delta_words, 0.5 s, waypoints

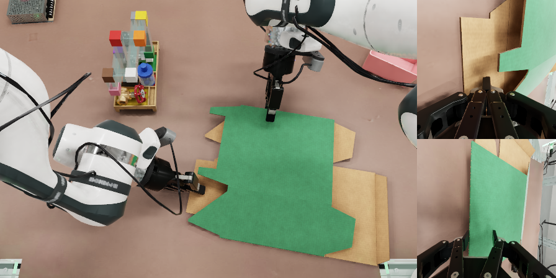R 166 781 407, -8 76 -65, -10 -65 -75, 50. L -12 818 215, 76 64 -10, 64 -77 -9, 0. Camera 834, 1 92 40, 100 -1 0

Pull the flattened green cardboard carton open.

R left 5 up 25 near 20 tipaway 0 open 1 L left 4 down 2 tipaway 0 open 1
